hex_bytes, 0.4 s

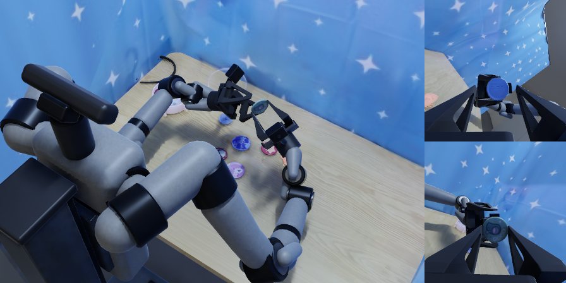R 129 965 875, -55 -31 78, 79 -49 36, 48. L 112 971 904, 82 -39 -42, -50 -85 -18, 78. Camera 1177, 0 78 62, 100 0 0

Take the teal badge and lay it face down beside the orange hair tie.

800800800800800800F5978C82F8B78008008001FC
